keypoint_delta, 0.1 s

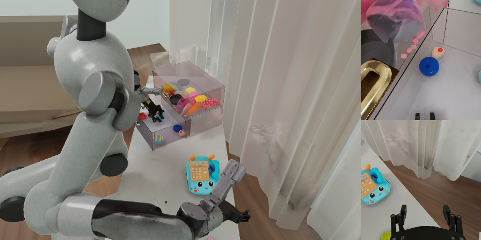R 160 647 431, 57 57 59, 73 -1 -69, 69. L -98 873 1122, 58 80 -16, -47 16 -87, 19. Camera 902, 1 62 79, 100 -1 0

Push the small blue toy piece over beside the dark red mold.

L494494505489508510487509501
